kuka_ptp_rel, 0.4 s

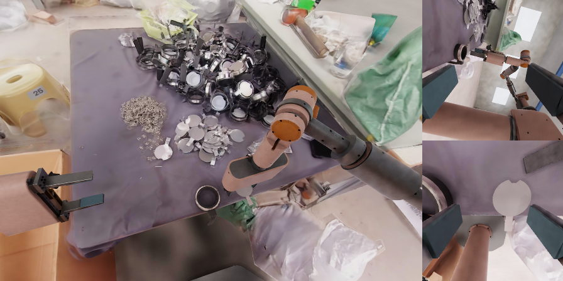R joints 143 -94 -140 -58 36 99 39, 446 -82 50, 0 0 -100, 8 -100 0, 72. L joints -108 -77 87 -61 -96 95 -4, 485 270 157, 5 -100 -7, 25 -6 97, 76. Camera 307 117 575, 49 -25 -83, -27 -96 13

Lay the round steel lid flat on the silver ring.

R: PTP_REL {A1 0.13, A2 1.46, A3 0.30, A4 0.04, A5 0.56, A6 -0.45, A7 -1.27}
R: GRIP(73.1)
